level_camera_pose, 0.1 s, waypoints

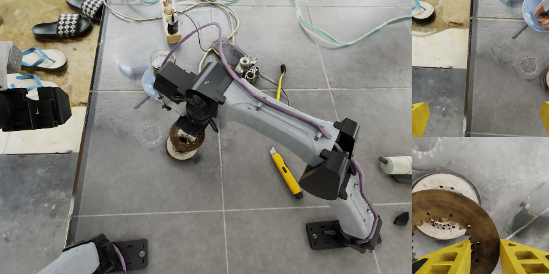R -6 577 267, -9 98 20, 54 -12 84, 23. L -294 379 197, -4 88 48, 99 -1 11, 94. Camera 685, 4 93 36, 100 -4 0
R499644317491598520554488584023 L426595299496588548599499511094

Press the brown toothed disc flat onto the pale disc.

R496644319487596525555486582017
